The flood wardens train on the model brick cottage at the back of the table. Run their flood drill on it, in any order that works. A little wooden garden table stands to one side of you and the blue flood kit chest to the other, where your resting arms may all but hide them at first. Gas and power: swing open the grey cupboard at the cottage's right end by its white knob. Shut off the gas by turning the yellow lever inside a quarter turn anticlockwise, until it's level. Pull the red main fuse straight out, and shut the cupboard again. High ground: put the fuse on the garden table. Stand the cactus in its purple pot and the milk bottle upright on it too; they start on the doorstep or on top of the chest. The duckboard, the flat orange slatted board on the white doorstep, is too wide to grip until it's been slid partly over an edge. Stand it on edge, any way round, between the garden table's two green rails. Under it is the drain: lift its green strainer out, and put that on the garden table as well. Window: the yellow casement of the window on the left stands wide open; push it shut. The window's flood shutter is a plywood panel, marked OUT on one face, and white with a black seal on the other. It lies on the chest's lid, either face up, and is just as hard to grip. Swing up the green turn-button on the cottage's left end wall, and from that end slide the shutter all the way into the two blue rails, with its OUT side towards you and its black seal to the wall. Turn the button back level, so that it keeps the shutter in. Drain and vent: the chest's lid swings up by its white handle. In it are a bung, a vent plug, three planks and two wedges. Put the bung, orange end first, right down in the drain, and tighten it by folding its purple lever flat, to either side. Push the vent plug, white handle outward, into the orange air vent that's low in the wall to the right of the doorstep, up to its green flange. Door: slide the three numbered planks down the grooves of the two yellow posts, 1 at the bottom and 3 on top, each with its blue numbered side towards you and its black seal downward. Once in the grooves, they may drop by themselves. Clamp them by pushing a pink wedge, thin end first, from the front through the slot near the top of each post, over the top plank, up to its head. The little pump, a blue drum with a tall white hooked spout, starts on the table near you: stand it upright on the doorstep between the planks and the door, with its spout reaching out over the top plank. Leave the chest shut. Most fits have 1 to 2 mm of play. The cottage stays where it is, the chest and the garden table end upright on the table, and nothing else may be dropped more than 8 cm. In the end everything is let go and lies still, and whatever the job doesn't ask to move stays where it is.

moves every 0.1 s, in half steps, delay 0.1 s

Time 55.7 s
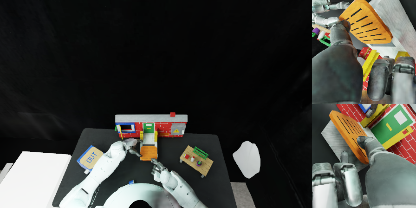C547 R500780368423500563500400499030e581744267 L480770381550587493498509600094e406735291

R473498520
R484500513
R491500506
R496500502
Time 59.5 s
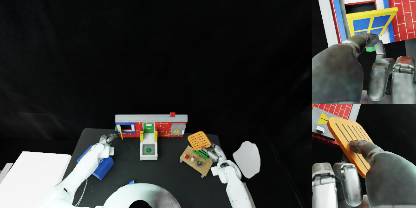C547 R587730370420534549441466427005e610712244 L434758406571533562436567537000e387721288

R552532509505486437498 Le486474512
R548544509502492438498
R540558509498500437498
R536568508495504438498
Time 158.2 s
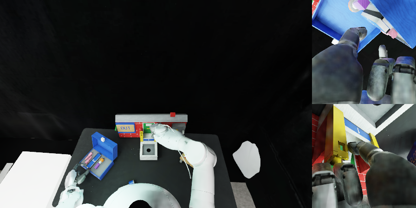C547 R502758408492599507496507400000e558672327 L389778352541550576412498548038e381716236

L511532520
L505518511e518526503
L503504502e512514494
hold
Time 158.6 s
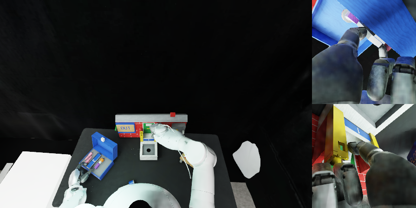C547 R502758408492599507496507400000e558672327 L390782355541549577413498548038e384722238

hold
L500500500500500500481
L500500500500500500481
L500500500500500500492
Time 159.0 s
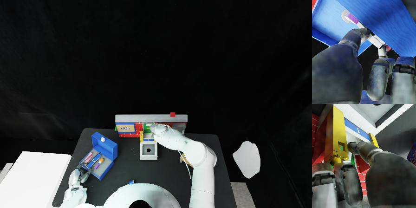C547 R502758408492599507496507400000e558672327 L390782354541549577413498548028e384721238

L500500500500500500492
L500500500500500500492
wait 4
R500462500500500500524 L500470500
R500426497499500502524 L500442500
R485428494492514521514 L518418495515496493490
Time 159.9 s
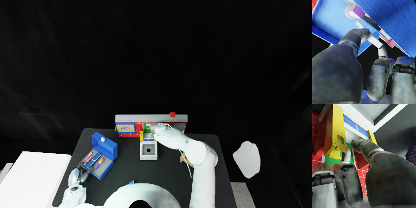C547 R502750408491599506496506400020e560670326 L390775355542549577413498549028e384720235

R469444488482528539500 L537402492526494487490
R467460484479532544500 L547398496531494495490e539520454
R465470483480532547500 L552396502534494507490e549536461
R464474485478532548500 L556398515530496516490
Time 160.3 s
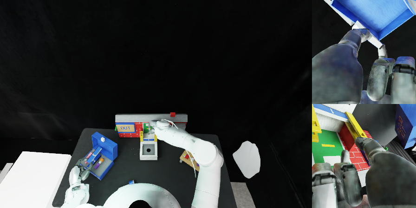C547 R494741404459591498475487404022e566668324 L401753354540529587411490544028e387720230

R464478485478532548500 L558398529527498524490
R464482485478534548500e519514497 L565414550518504527490e513538534
R465484483477534547500e515514496 L569428568505510528490e522552549
R465488483478532546500 L573458580492514521490
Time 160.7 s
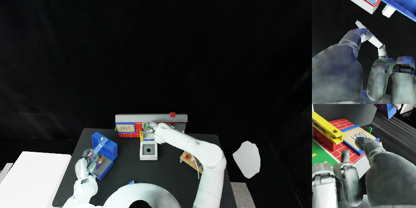C547 R486736401428569499462459418022e572674323 L415734365537526589417466544028e389726237

R464492485478532548500 L578486587481518516490
R463492484478532548500 L585510581477522523490
R464494482477532547500e508542499 L589528575475524529490e522532591
R464498482478532548500e504550498 L550516540486514517490e529532545
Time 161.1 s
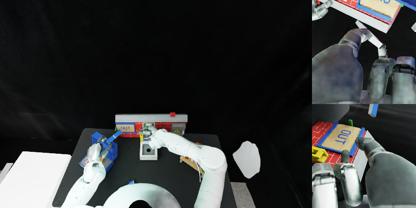C547 R477735397408538511464431437022e575684322 L434737382544549576432462563028e390732253

R463500484478532548500 L511498508
R463504484477532547500
R463506484477532547500
R462508481478532548500 Le524518490
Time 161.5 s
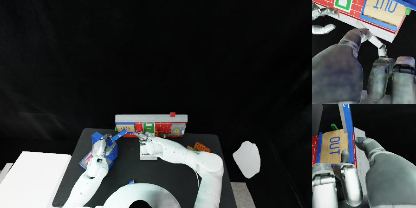C547 R469735394405506531480412458022e573699320 L435736383544550575434462565028e393735257

R462512481478534548500 Le530524489
R461516482477532547500
R459518481477530547500
R459522481477532547500
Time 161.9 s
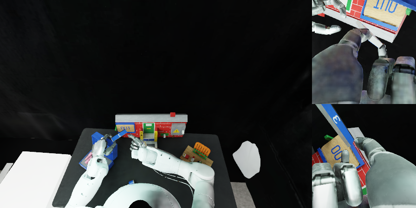C547 R461738390419480555507403475022e565720314 L435736383544550574434462565028e396737256

R459526481477532547500 Le531522490
R476516488488518528500 Le529520491
R493504495497504508500
hold
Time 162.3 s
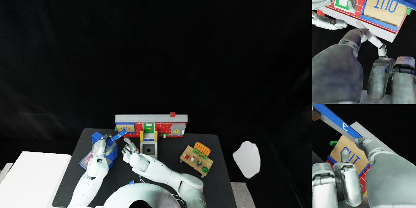C547 R455741388434470569524405482022e555732308 L435736383544550575434462565028e398739256

hold
hold
hold
hold
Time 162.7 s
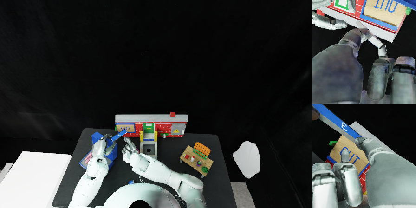C547 R455741388434470569524405482022e555732308 L435736383544550575434462565028e399739255

hold
hold
R483492517502500504500
R466484535503500510500
R465482532503500507500
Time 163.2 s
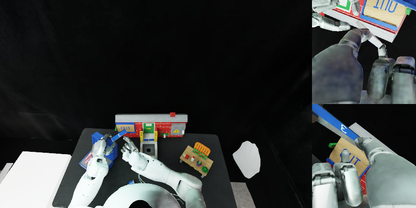C547 R452740391435467569528406481022e552731309 L435736383544550575434462565028e399740255

R471484528
R484490516
R496496502
hold
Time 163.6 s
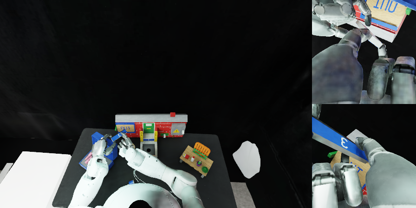C547 R448737395435466568529406481022e547729311 L435736383544550575434462565028e399740255

hold
R500500500502500501477
R500500500502500501477
R500500500500500500494
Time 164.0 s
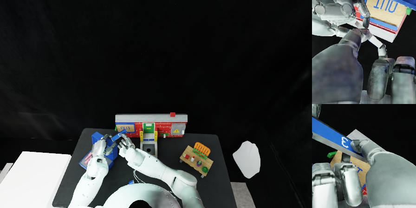C547 R448737395436465568529406480008e547729311 L435736383544550575434462565028e399740255

R500500500500500500494
R500500500500500500494
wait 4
L500500500500500500519
L500500500500500500519
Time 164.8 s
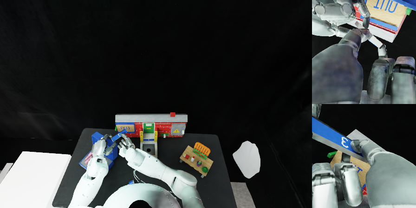C547 R448737395436466568529406480008e547729311 L435736383544550575434462565032e399740255

L500500500501500498511
hold
hold
hold
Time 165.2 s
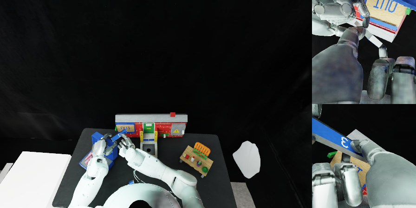C547 R448737395436466568529406480008e547729311 L435736383545549575434462564042e398739254

hold
L489488480
L478476462
L475474458
L475474458e500492454
L486488475e509500472
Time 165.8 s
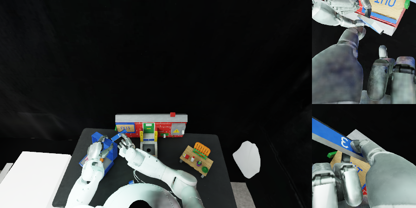C547 R448737395436466568529406480008e547729311 L430730375545549575434462564042e396737248

L496500495
hold
hold
R545510480515480489495 L468536480495494494494
R590520463533460477495 L434572461492488487494
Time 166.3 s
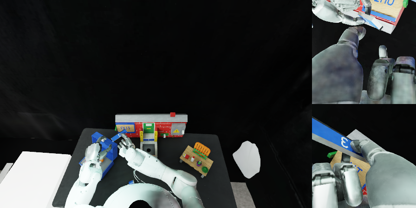C547 R451738392430464561528407477008e554727311 L427733372544549575431465564041e398736242

R608526464538456470495 L426582456491486484500
R606524460538456470495 L426582456490486483500
R604524460536458469495 L423582456490486483500
R599522460536458469495 L423582456490486483500
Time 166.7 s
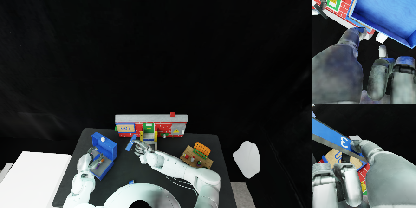C547 R474743383407471522518411458008e580716310 L410751363543549576421479558038e401734231

R592522459536458469495 L426580456490488483500
R586526460536460466495 L426580456490488483500
R580528463537462465495 L425580457490486486500
R575528462535462464495 L425580457490486486500
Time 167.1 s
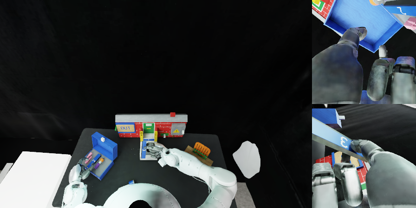C547 R493749374401495485513422438008e593706306 L393769353541550576414493551038e404733226

R567530464536464462495 L458544476494492491500
R559532468538466460495 L493508495
R552534471536468459495
R547536472537470458495
